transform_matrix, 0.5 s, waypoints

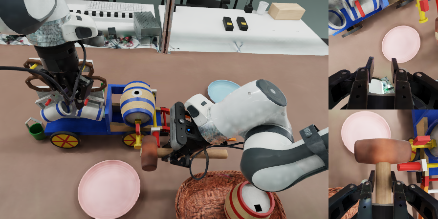R 219 85 171, 13 48 -87, 99 -6 12, 30. L 291 335 315, -8 -5 -100, -44 -90 8, 28. Camera -107 182 745, 65 -14 -75, -9 -99 10
right matrix: -0.008 0.991 0.133 0.219 0.877 -0.057 0.478 0.085 0.481 0.120 -0.868 0.171; gripper: 0.030
left matrix: 0.897 -0.436 -0.077 0.291 -0.440 -0.897 -0.050 0.335 -0.047 0.079 -0.996 0.315; gripper: 0.028

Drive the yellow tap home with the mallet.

right matrix: 0.243 0.954 0.173 0.235 0.843 -0.296 0.449 0.043 0.480 0.037 -0.876 0.248; gripper: 0.000
left matrix: 0.742 -0.668 -0.055 0.292 -0.670 -0.740 -0.054 0.429 -0.005 0.077 -0.997 0.308
